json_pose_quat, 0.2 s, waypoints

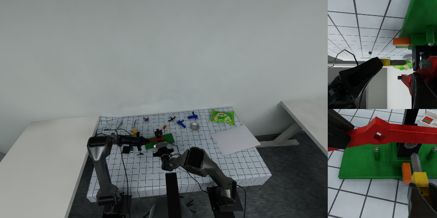R 312 29 71, 78 15 -61, 19 -98 0, 14. L 355 132 95, 16 -84 -52, 99 17 3, 10. Camera -113 7 984, 66 -1 -75, -5 -100 -3
{"right": {"position": [0.312, 0.029, 0.071], "rotation": [0.044, -0.893, -0.084, -0.439], "gripper": 0.014}, "left": {"position": [0.355, 0.132, 0.095], "rotation": [0.383, 0.567, 0.662, -0.306], "gripper": 0.010}}

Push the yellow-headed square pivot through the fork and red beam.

{"right": {"position": [0.313, 0.032, 0.073], "rotation": [0.041, -0.890, -0.091, -0.444], "gripper": 0.000}, "left": {"position": [0.366, 0.135, 0.096], "rotation": [0.390, 0.549, 0.667, -0.318], "gripper": 0.000}}
